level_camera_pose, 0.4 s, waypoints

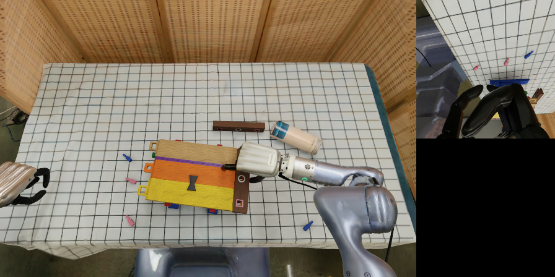R 84 690 168, -38 83 -40, -91 -27 30, 78, tips -28 86 126, -38 149 137, -40 85 90, -52 87 72, -66 87 59. L -436 647 119, 49 87 -8, 18 -1 98, 6, tips 13 99 102, 38 109 132, 33 85 81, 45 87 64, 61 89 53. Camera 850, -1 93 38, 100 1 0
R521672292462583460409473530078t500500500i500500500m500500500r500500500l500500500 L391662280549587492518499598006t500500500i500500500m500500500r500500500l500500500

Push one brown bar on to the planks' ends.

R519672292462583460409473530085i500499500 L391662280549587492518499598004i500501500
